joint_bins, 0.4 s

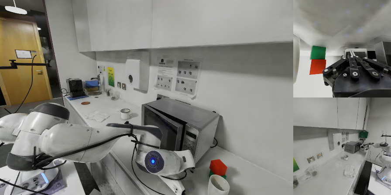R joints 89 -64 -123 -88 5 163 -73, 613 -572 41, 82 0 -57, 0 100 0, 0. Camera 97 -789 571, 64 71 -31, 75 -66 3

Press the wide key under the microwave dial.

122 138 127 119 127 126 132 1
